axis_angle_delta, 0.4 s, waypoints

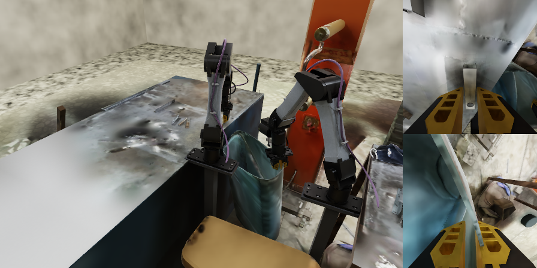R 193 -8 684, 8 -14 -99, 50 -85 16, 11. L 303 321 782, 0 0 -100, 21 -98 0, 18. Camera -755 -122 1413, 75 40 -53, 47 -88 0

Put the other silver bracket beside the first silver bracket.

right position: 0.0 0.3 0.4; rotation: -0.26 -0.12 0.96 0.2; gripper: 0.0
left position: -0.2 -0.1 -0.2; rotation: -0.11 0.66 0.74 0.5; gripper: 0.0
